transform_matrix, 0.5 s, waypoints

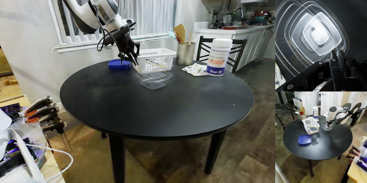R 613 -36 118, 30 -36 -88, -56 68 -47, 11. Camera 137 -560 314, 60 65 -46, 73 -69 -2
matrix: -0.773 -0.562 0.295 0.613 -0.634 0.684 -0.360 -0.036 0.000 -0.466 -0.885 0.118; gripper: 0.011

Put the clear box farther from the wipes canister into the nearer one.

matrix: -0.790 -0.543 0.286 0.621 -0.614 0.698 -0.368 -0.035 0.000 -0.466 -0.885 0.084; gripper: 0.003
